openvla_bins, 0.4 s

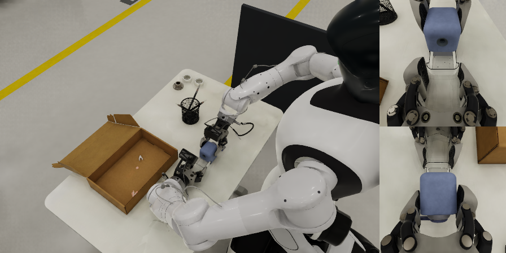R 82 102 1308, -44 89 15, -80 -46 38, 62. L 41 162 1293, 58 -41 70, 79 46 -39, 55. Camera 1126, 0 -64 -77

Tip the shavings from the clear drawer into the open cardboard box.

128 128 128 128 128 128 42 130 125 131 122 125 130 29
